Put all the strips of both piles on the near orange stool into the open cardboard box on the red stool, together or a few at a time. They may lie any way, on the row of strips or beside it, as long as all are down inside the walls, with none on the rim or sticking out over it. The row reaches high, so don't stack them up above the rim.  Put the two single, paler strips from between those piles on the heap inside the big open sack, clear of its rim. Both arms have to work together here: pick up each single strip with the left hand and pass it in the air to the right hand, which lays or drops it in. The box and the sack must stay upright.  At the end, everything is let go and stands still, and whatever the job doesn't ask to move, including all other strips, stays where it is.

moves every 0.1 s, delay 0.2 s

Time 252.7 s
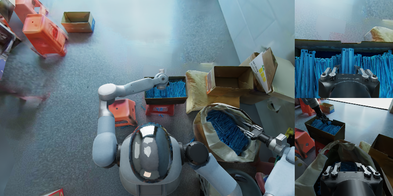C572 R646746283460568561583498556041e611680175 L532798371518595525598484493041e436713321

L500496501500500500506
L499490501
L499486500
L499471499
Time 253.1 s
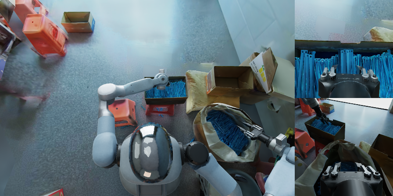C572 R646746283460568561583498556041e611680175 L532797371518595525598484493054e435712321

L498461497
L497454495
L495455491
L496467492e492489501
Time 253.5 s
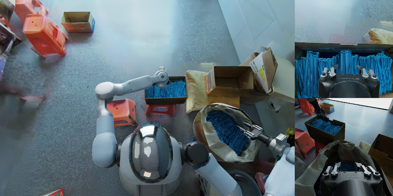C572 R646746283460568561583498556041e611680175 L531784369517595525598484493054e433708322

L498478495e495492500
L499491497
L500495500
hold
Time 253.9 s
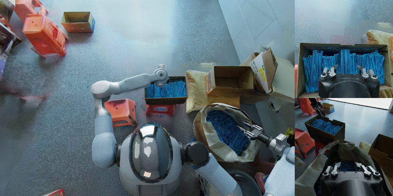C572 R646746283460568561583498556041e611680175 L530774367518595525598483493054e430704322

hold
hold
hold
hold
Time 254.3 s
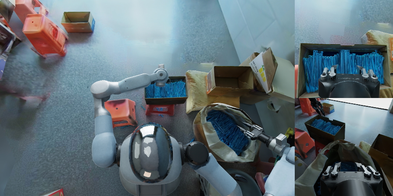C572 R646746283460568561583498556041e611680175 L530774367518595525598484493054e430703323

hold
hold
hold
hold
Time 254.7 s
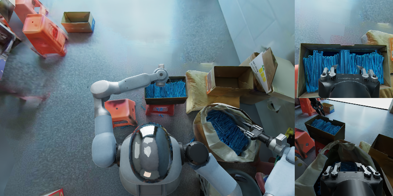C572 R646746283460568561583498556041e611680175 L530774367518595525598484493054e430703323

hold
hold
hold
hold
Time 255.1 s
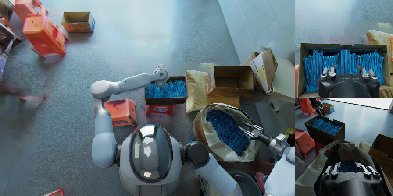C572 R646746283460568561583498556041e611680175 L530774367518595525598484493054e430703323

done
